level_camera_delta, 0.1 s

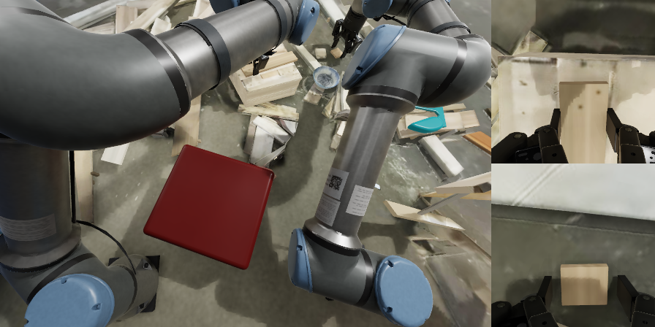R 424 632 762, -1 100 -1, 44 0 -90, 62. L 37 532 555, -3 100 -3, -44 2 90, 44. Camera 647, 2 94 34, 100 -2 0

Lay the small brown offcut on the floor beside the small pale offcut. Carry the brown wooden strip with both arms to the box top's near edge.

R500488500500500500501 L500500500500500500460
